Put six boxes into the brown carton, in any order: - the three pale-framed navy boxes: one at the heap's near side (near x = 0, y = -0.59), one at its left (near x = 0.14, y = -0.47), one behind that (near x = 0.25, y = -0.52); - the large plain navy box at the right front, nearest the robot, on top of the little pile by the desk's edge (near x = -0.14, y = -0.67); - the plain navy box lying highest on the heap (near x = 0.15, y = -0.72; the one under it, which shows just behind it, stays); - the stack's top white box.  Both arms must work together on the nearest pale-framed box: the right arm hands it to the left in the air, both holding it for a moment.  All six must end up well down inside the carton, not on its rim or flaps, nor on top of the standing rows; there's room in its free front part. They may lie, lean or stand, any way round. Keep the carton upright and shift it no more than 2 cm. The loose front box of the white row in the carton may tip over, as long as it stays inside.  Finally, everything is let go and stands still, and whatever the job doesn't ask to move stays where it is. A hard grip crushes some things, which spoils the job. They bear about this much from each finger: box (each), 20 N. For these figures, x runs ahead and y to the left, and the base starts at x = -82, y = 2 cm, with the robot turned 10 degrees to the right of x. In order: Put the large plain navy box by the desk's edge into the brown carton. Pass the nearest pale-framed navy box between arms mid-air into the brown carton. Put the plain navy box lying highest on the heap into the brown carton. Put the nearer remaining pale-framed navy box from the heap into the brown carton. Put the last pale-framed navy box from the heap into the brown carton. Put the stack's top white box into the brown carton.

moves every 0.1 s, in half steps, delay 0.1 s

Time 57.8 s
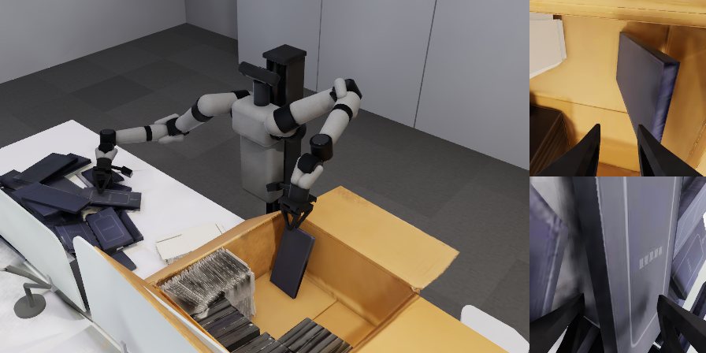C535 R348812665502558419515420442059e411786751 L521762561486598483568522570030e566698649

R496508482494502500495 L473440512497508517500
R500504483489500497495 L467442512497508517500
R499490493477498499492 L462444512495510518500
R500480500467498503492 L459442512495512521500
R503470500462496509492 L460444510495510521500
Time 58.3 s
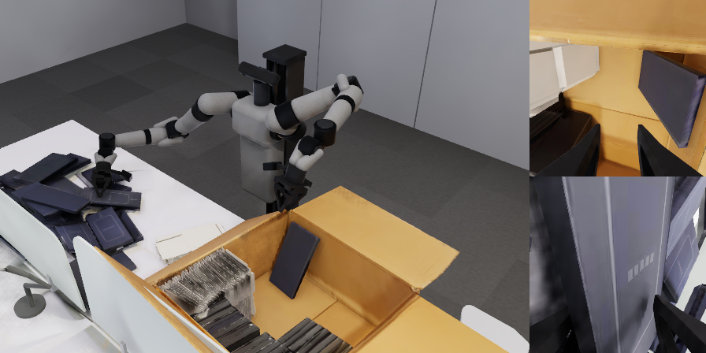C535 R347811661502550413517415451051e411787747 L513748563470593481568535564030e568697653

R508476500466494513492e513522499 L459442512494510520500
R513474493470490520492e510514504 L459442512494512520500
R506472494475492526492 L459442512495512521500
R502484496484494521492 L459444512495510521500
R502492496488498514492 L459446512495510521500
